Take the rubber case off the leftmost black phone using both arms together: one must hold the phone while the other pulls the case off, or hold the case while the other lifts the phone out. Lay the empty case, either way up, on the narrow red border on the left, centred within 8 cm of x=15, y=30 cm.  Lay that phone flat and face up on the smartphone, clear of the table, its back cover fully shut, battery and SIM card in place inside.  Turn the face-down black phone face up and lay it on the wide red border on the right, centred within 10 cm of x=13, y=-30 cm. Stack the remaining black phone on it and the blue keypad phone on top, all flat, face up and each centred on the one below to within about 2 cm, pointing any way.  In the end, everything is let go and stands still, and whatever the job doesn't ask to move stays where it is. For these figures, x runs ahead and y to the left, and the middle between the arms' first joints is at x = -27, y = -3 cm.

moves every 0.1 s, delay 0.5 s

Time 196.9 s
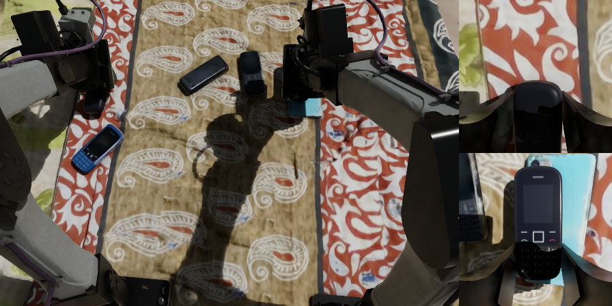C568 R530654347489580559599510505047 L419657360506572569600500492053

R518500502501507492490 L500496501
R518500502501507492490 L499496501
R518500502501507491490 L499496501
R517500502501507492490 L500496501
R518500502501507492490 L499496501
R518500502501507491490 L499496501
R517500502501507492490 L499496501
R518500502501507492490 L499496501
R518500502501507492490 L499496501
R518500502501507492490 L499496501
R518500502501507492490 L499497501
R517500502501507492490 L499497501
R517500501501507492490 L500497501
R514500501501506493490 L500497501
R513500501501505494490 L500497501
R512500501501505494490 L500497501
R511500500501505495490 L500497501
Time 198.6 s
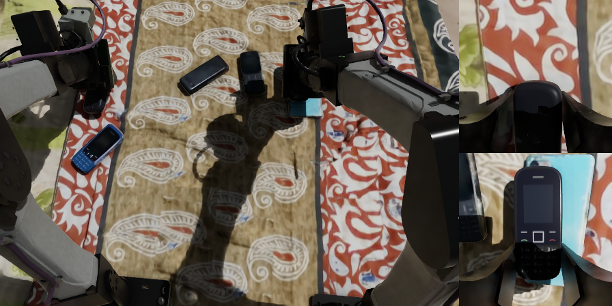C568 R531654347490580559599509505047 L419657360506572569600500492053

R511500500501504495490 L500497501
R511500500501504495490 L500497501
R511499501501504495490 L500497501
R511499501501504495490 L500497501
R510499501501504495490 L500497501
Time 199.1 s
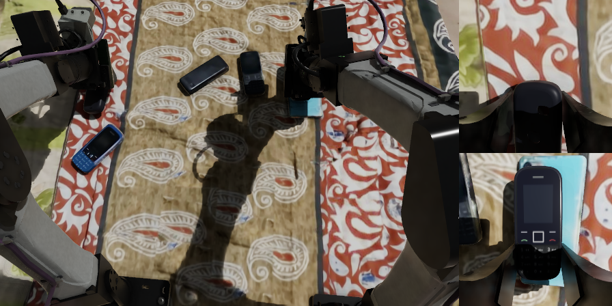C568 R532654347492580560600507503047 L419657360506572569600500492053

R511499501501504495490 L500497501
R510499501501504495490 L500497501
R511499501501504495490 L500497501
R511499501501504495490 L500497501
R510500501501504495490 L500497501
R510500501501504495490 L500498501
R510500501501504495490 L500498500
R511500501501504495490
R511500501501504495514 L500499500500500500526
R509500501501504496500 L500499500500500500526
R508501501501504496500 L500500500500500500523
R508501500500503496491
R508501500500503496490
R507501500500503496494
R507501500500503496500
R507501500500503497500
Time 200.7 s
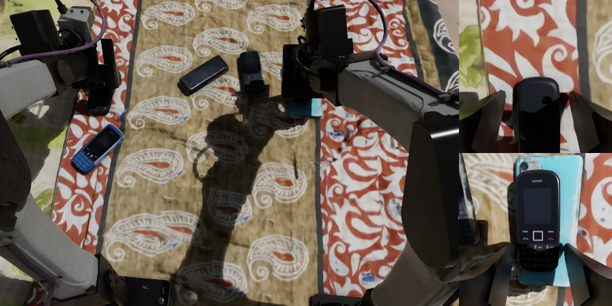C568 R532654347494580560600506502060 L419657360506572569600500492077

R507501500500503497500
R507501500500503497500
R507501500500503497500
R507501500500503497500
R507501500500503497500
R506501499500503497500
R506501499500502497500
R504501499
R503501499
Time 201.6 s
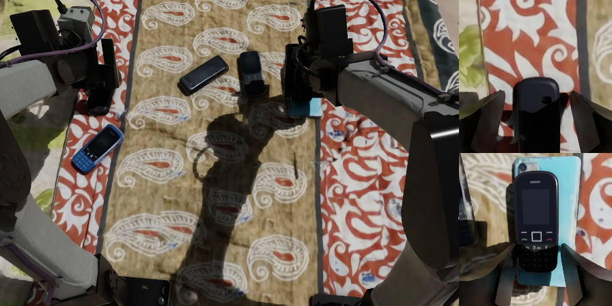C568 R533654348495580560600505502051 L419657360506572569600500492078

R502501499
R502501499
R502501499
R502501499
R502501499
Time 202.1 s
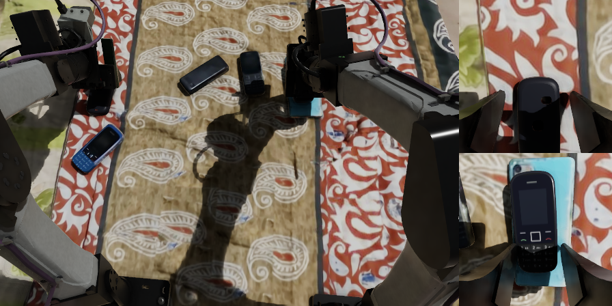C568 R534654348497580560600504500051 L419657360506572569600500492078

R502501499
R502501499
R502501499
R501501499
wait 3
R500501499499500500521
R500501499499500500521
R499501499499500500513
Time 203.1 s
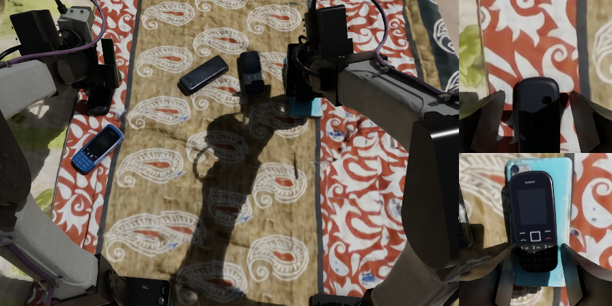C568 R534654348498580561600503499051 L419657360506572569600500492078

R499501499
R499501499
R498501498
R498490498 L500495500
R497479498499499502500 L500491500
R496464499499499504500 L500479500
